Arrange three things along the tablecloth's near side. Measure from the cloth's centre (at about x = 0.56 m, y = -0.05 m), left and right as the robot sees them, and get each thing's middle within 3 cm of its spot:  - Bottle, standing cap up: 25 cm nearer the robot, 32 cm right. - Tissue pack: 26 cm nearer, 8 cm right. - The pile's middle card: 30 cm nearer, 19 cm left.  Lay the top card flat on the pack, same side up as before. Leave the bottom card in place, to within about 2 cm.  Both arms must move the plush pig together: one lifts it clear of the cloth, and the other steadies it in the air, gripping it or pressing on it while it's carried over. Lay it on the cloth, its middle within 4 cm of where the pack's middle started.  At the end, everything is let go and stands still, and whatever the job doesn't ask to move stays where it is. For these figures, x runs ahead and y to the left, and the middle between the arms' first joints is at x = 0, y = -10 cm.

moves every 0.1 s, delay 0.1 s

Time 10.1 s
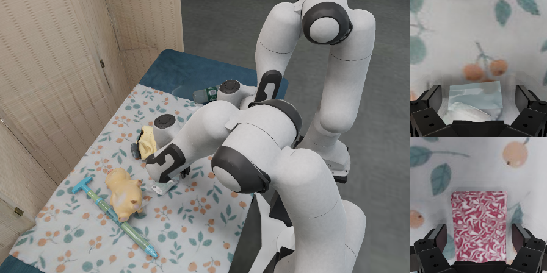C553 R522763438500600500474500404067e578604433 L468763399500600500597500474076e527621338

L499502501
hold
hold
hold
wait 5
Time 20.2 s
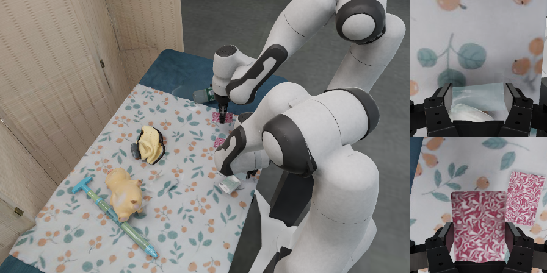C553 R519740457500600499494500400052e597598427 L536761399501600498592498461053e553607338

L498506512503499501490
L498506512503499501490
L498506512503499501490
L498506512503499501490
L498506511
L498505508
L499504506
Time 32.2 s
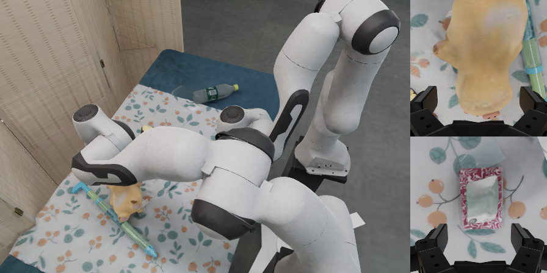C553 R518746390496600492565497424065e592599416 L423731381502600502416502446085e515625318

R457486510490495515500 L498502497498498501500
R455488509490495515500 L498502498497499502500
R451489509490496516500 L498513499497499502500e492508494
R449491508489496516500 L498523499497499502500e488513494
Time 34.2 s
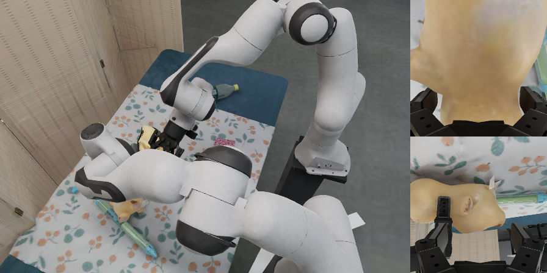C553 R454729391447558438575496434065e566613438 L422752380502600500415502447085e505636315

R477498508496499508500 L500508501
R479498508497499507500 L501507501
R482500508498499507500 L501507501498499502500
R484501507499499506500 L501507501498499502500
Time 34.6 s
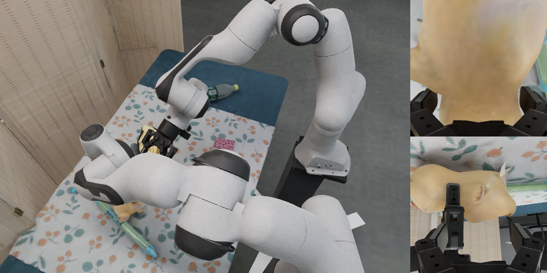C553 R448727392445551434575496434065e563616441 L422752380502600501416503447085e505637313

R486501507499499506500 L501506501498499502500
R487501507499500505500 L501506501499498502500
R488500507499500505500 L501506501499498502500e497504495
R489501508499500505500 L501506501499498502500e497505495
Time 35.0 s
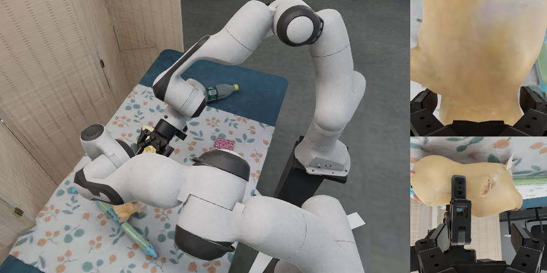C553 R445726391444547432576497435065e561618442 L422752380502600501415502447085e505637313

R492501508500500504500 L501506501499498502500
R495502508501500504500 L501506500
R497502508502500503500 L501506500498499502500
R498502508502500503500 L502505500498499502500
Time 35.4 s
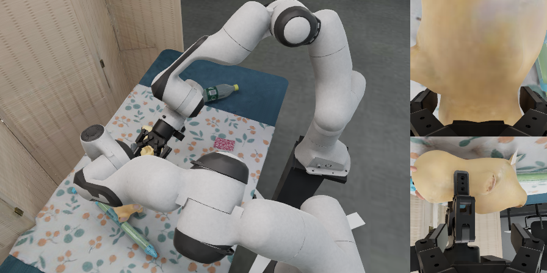C553 R443726391443546431576497435065e560619443 L421752381502600502416502447085e504638312

R498502508502500503500 L502505500498499502500
R498502508502500503500 L502505500498498502500
R498502508502500502500 L502505500498498502500
R498502508 L502505500498498502500
R498502508 L502505500
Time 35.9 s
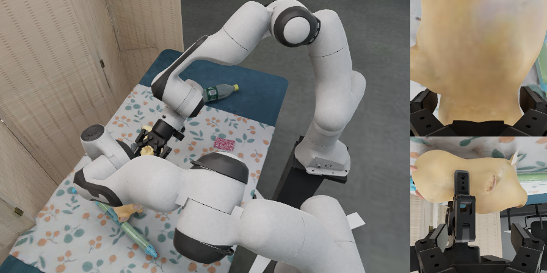C553 R443726391443546431576497435065e560619443 L421752381502600501416502447085e504638312

R499502508 L502505500
R499502508 L502505500
R499502507 L502504500
R499502507 L502503500
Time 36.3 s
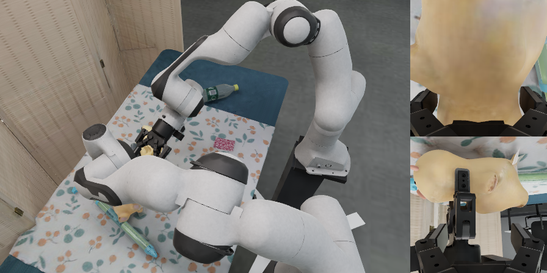C553 R443726392443546432576497435065e560619443 L421753381500600500416500445085e504638312

R499502506 L502502500
R500502506 L502502500
R500502505 L502502500
R500502504 L502502500
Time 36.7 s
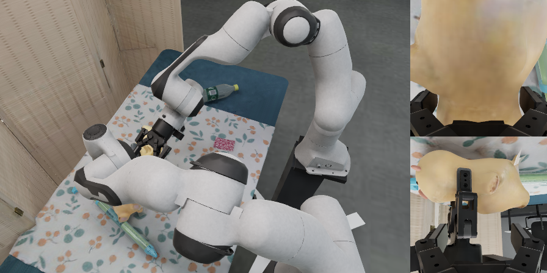C553 R443726392443546432576498435065e560619443 L421753381500600500416500445085e504638312

R500502504 L502502500
R500501504 L502501500
R500501504
R500501503
hold
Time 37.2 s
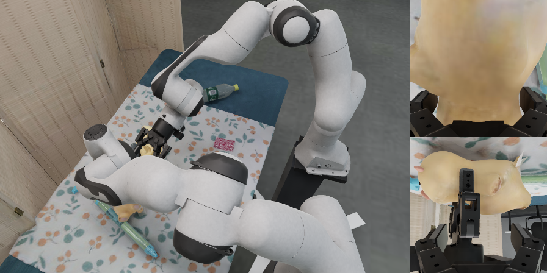C553 R443727393443546432576499435065e560619444 L422753380500600499416500445085e504638312

hold
hold
hold
hold
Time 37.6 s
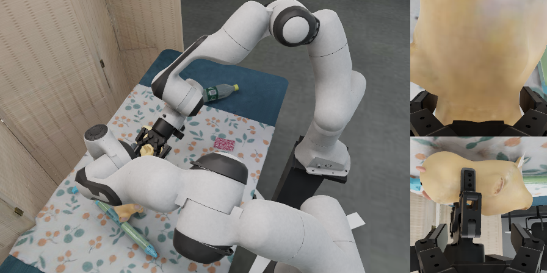C553 R443727394443546432576499435065e560619444 L422754381500600500416500445085e504638312

L499499499
L499498499
L499498499
R500500499500500500476 L499498499500500500460
R500500499500500500476 L499498499500500500460
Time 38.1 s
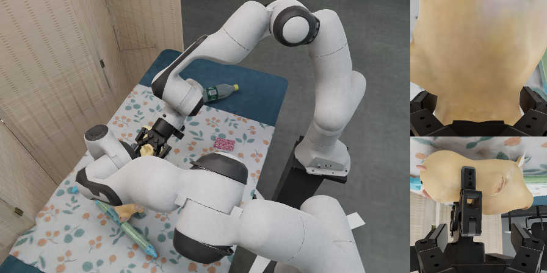C553 R443727393442545432576499435063e560619444 L422754381500600500416500445081e504638312

R500501500500500500479 L499498499500500500460
R500501500500500500489 L500500499500500500465
L500500499500500500466
L500500499500500500466
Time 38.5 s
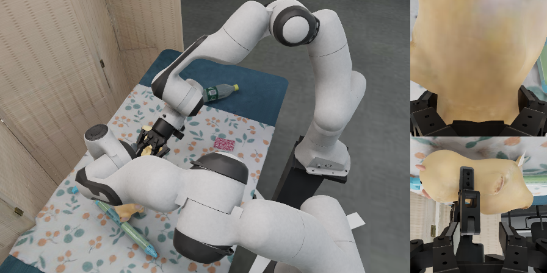C553 R443727393443545432576499435042e560619444 L422753381500600500416500445074e504638312

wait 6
L499490498500497499490
L498479497500493499490
L497475496500486499490
L496471494500480499490
L496469494499476499490
